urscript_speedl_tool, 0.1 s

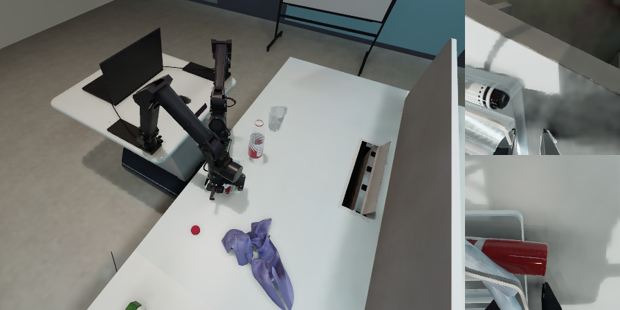R -56 774 415, 0 100 -2, -22 -2 -98, 19. L -40 776 574, 8 91 -41, 20 39 90, 18. Camera 792, 0 80 60, 100 0 0

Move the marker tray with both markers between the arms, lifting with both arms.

speedl(in_tool([0.000, 0.002, -0.074, 0.00, 0.00, 0.00]), a=5) # right
rq_move(197) # right
speedl(in_tool([-0.008, 0.000, -0.073, -0.02, 0.00, 0.00]), a=5) # left
rq_move(199) # left
